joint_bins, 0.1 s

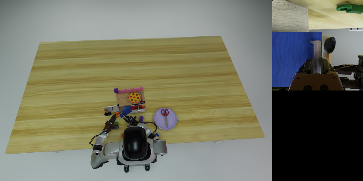R joints -8 -8 39 14 8 -5 18, 269 83 111, 56 81 -18, -82 57 0, 11. L joints 17 39 -6 -3 64 -25 22, 269 150 166, 87 -49 0, 1 0 100, 19. Camera -110 -7 1299, 46 -1 -89, -4 -100 -1

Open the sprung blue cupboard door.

128 128 128 128 128 128 128 8 128 128 128 127 128 128 127 0
